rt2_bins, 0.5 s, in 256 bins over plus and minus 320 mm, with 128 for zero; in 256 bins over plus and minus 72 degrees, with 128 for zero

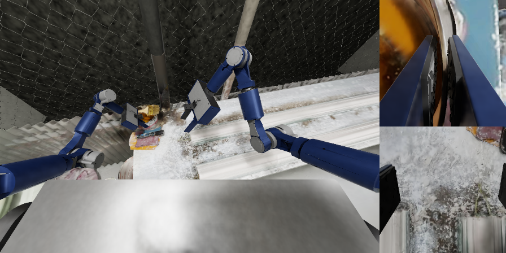R 444 18 291, -12 48 -87, 97 25 0, 66. L 609 302 49, 11 -45 -89, -96 -27 1, 6. Base. Camera 118 2 720, 58 0 -81, 0 -100 0

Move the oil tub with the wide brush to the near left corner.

0 128 128 128 128 128 128 59 127 129 132 129 129 128 255 128 128 128
